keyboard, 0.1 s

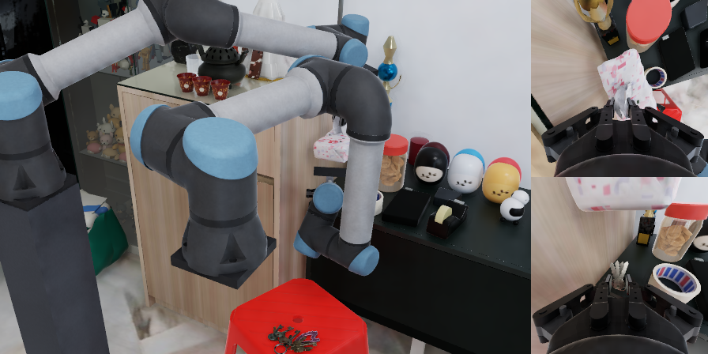R 191 841 1445, 12 46 88, 99 0 -13, 26. L 221 637 1541, -8 99 8, 59 11 -80, 21. Camera 1048, 0 48 88, 100 0 0

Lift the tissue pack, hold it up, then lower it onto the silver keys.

R> d2 f4 w5 x26 L> x21
